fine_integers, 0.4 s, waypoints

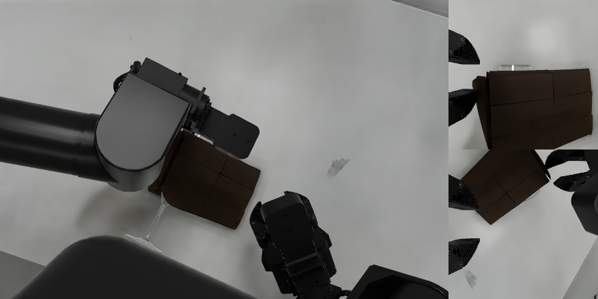R 226 -52 147, 51 32 -80, 64 -77 10, 38. L 302 156 105, 2 12 -99, -99 13 0, 34. Camera 144 4 966, 17 6 -98, 31 -95 0
22590,-5226,14748,-26775,-10145,-9397,3752,30226,15610,10501,-20049,22923,1168,3373

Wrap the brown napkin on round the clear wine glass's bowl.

22595,-5260,14749,-26772,-10164,-9391,3724,30247,15725,9570,-20105,22920,1153,0
